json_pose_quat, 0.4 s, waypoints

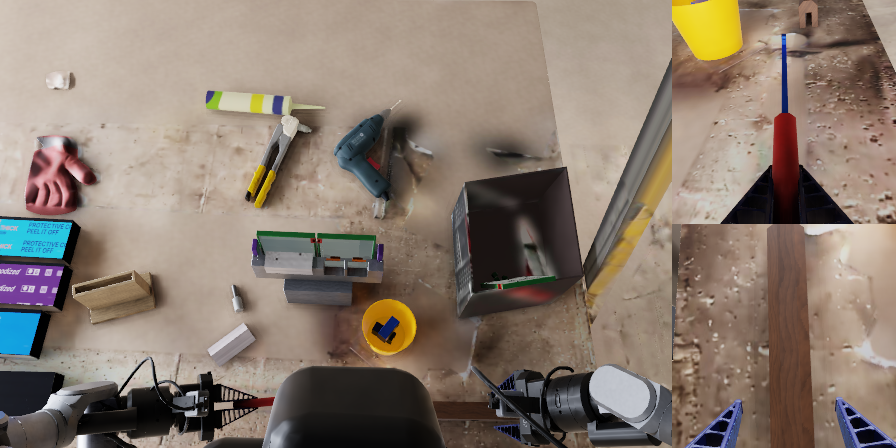R 176 -302 74, 1 54 -84, 100 0 1, 60. L 182 163 43, 14 -94 -32, -99 -11 -9, 16. Camera 55 -18 1173, 41 2 -91, 2 -100 -1
{"right": {"position": [0.176, -0.302, 0.074], "rotation": [0.195, -0.677, -0.681, -0.200], "gripper": 0.060}, "left": {"position": [0.182, 0.163, 0.043], "rotation": [0.360, 0.586, -0.561, 0.460], "gripper": 0.016}}

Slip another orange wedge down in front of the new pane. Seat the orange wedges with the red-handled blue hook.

{"right": {"rotation": [0.195, -0.677, -0.681, -0.201]}, "left": {"position": [0.179, 0.178, 0.008], "rotation": [0.376, 0.615, -0.525, 0.453], "gripper": 0.000}}
